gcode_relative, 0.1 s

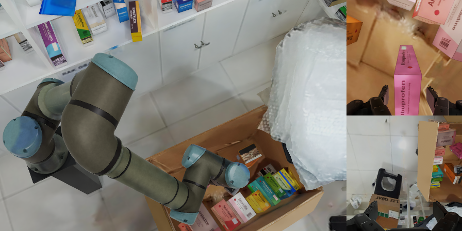R 377 -394 1127, 48 -1 -88, -1 100 -1, 88. L 490 22 616, -12 26 -96, -91 -42 0, 62. Camera 283 -131 1853, 16 32 -93, 90 -44 0

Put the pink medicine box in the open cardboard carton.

T2 G91 G1 X0.5 Y-1.2 Z5.8 A0.0 B0.0 C0.0 S62.1
